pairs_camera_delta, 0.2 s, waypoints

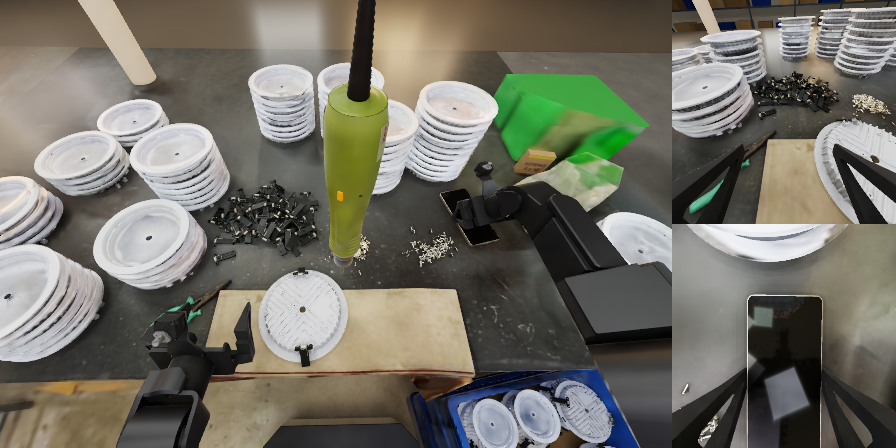R 346 -24 645, -12 15 98, 97 -20 15, 79. L -202 146 425, -2 -57 82, 100 1 3, 100. Camera 539, 1 -54 -84

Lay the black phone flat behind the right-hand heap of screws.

R: position x=+0 y=+0 z=+0 grip=-41 | L: grip=-1
